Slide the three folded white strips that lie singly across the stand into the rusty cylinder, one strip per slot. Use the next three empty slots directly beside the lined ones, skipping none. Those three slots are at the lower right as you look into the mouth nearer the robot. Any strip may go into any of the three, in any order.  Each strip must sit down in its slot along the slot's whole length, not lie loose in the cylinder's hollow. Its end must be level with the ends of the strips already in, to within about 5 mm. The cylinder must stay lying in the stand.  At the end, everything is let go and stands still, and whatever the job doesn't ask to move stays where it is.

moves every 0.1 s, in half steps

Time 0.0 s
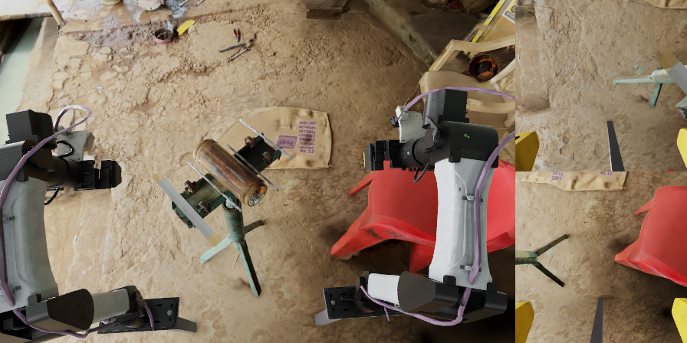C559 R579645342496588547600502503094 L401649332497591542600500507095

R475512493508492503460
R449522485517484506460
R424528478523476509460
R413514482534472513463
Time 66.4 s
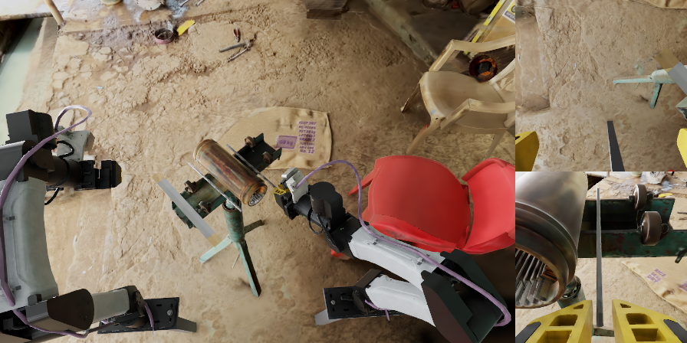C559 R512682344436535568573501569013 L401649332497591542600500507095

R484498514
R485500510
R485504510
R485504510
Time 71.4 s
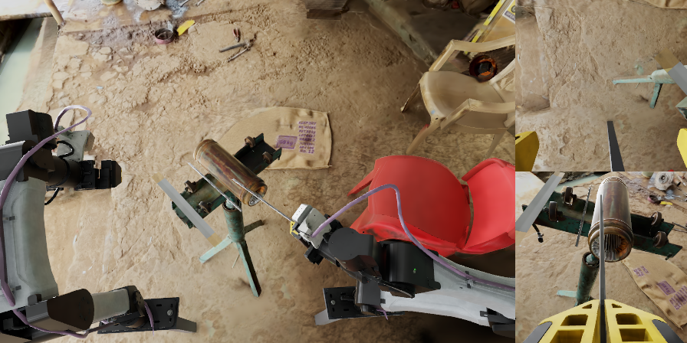C559 R520655308439544566563477574003 L401649332497591542600500507095

R569482476507522477498
R561480461507516477498
R562480467507516479498
R564488483509522479498
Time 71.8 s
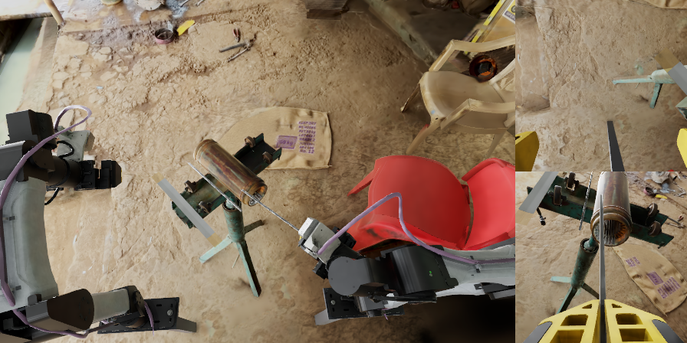C559 R523653298443549566560470574003 L401649332497591542600500507095

R565492489511522480498
R558512496517522479498
R553530501521518479498
R546550512527516478498
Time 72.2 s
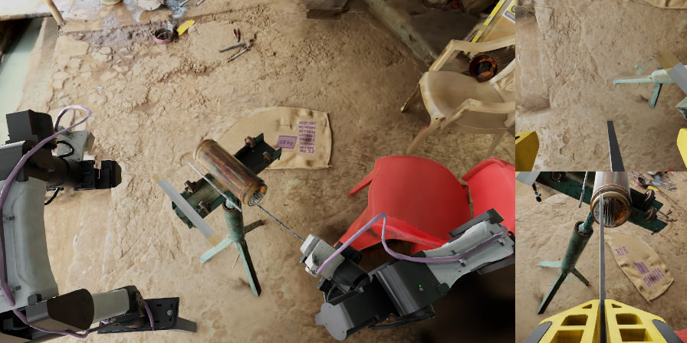C559 R527658293451552570558460571003 L401649332497591542600500507095

R539556519532512480498
R531550520530510484498
R521524517525506491498
R513512522527502490498
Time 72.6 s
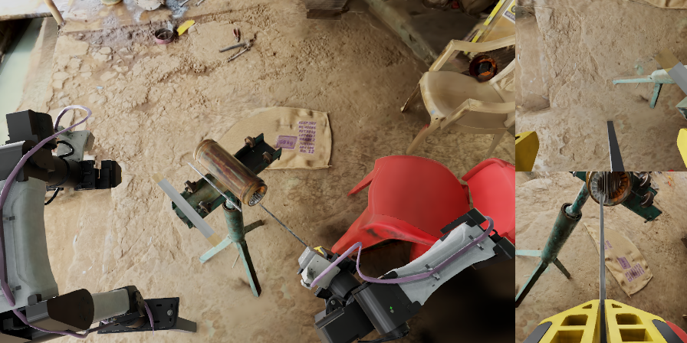C559 R530668293458549576555447565003 L401649332497591542600500507095

R510506529529500488498
R508508529530498486498
R504500526526498486498
R503496524526496486498
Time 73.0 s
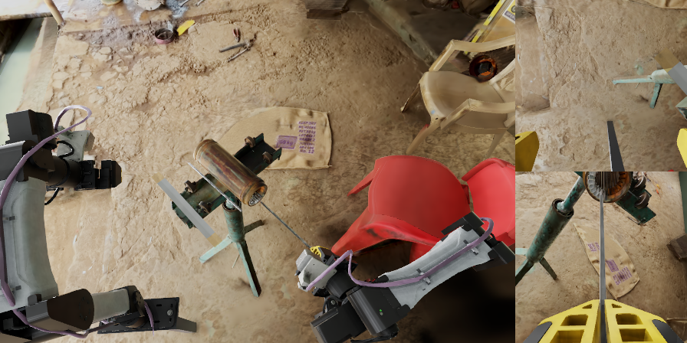C559 R530672295460545580552440560003 L401649332497591542600500507095

R503492524524496487498
R504494526526494486498
R504494526526494484498
R503494524526496486498
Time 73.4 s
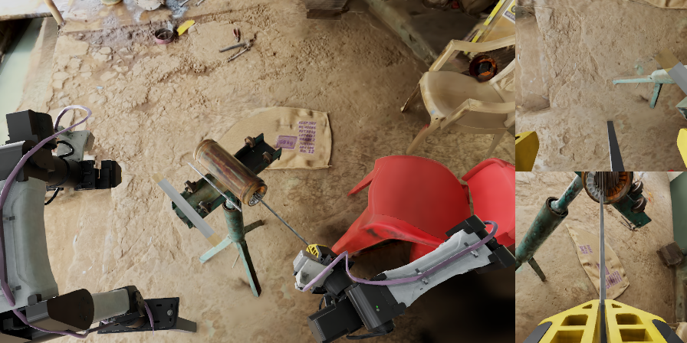C559 R530674298460541582548433557003 L401649332497591542600500507095

R502490518522496487498
R504486514517498492498
R506484511513500492498
R510484513513500494498
